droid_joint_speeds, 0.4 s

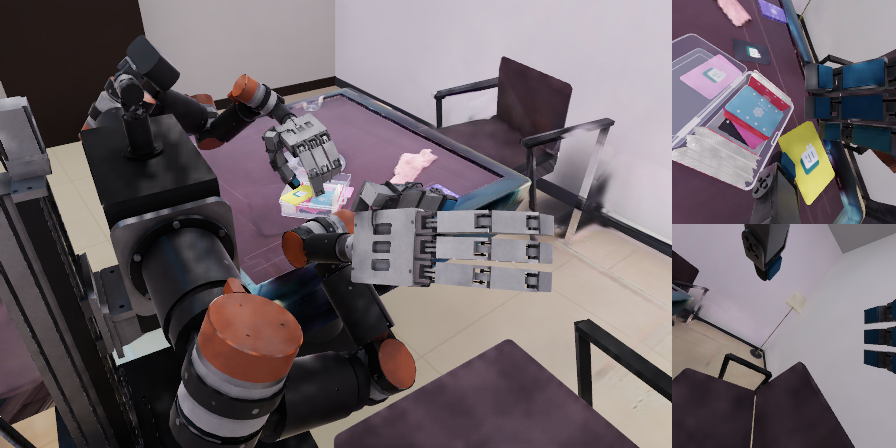R joints 154 -98 31 106 -101 -115 -113, 369 -449 351, 93 1 -36, 0 100 2, 140, tips -102 -34 150, -163 -199 128, -134 -217 126, -105 -236 123. L joints -141 -63 -58 107 66 56 53, 379 132 109, 20 -12 -97, 42 -88 20, 24, tips -100 61 138, -106 126 140, -58 106 115, -31 117 105. Camera -92 -880 768, 40 72 -57, 88 -48 0

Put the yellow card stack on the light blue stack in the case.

[0.00, 0.00, 0.00, 0.00, 0.00, 0.00, 0.00, 0.01, 0.000, 0.000, 0.000, 0.000, 0.000, 0.000, 0.000, 0.000, 0.000, 0.000, 0.000, 0.000, -0.02, 0.41, 0.28, 0.25, 0.15, -0.75, -0.14, 0.85, 0.000, 0.000, 0.000, 0.000, 0.000, 0.000, 0.000, 0.000, 0.000, 0.000, 0.000, 0.000]
